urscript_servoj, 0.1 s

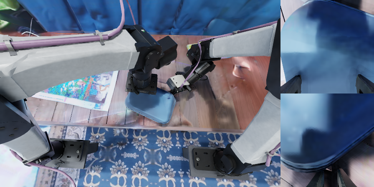R joints 11 122 70 -55 -35 -114, 273 -158 15, -34 51 -79, 86 51 -4, 14. L joints -53 119 97 -68 -1 -48, 240 -7 98, 1 2 -100, -8 -100 -2, 57. Camera 59 -21 529, 36 4 -93, 5 -100 -2
servoj([0.1998, 2.1306, 1.2283, -0.9595, -0.6079, -1.9931]) # right
rq_move(217) # right
servoj([-0.9279, 2.0855, 1.6921, -1.1803, -0.0164, -0.8456]) # left
rq_move(92) # left

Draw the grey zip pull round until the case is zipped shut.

servoj([0.2185, 2.1451, 1.2608, -0.9725, -0.6066, -1.9991]) # right
rq_move(218) # right
servoj([-0.9279, 2.1144, 1.6429, -1.1158, -0.0046, -0.8530]) # left
rq_move(91) # left
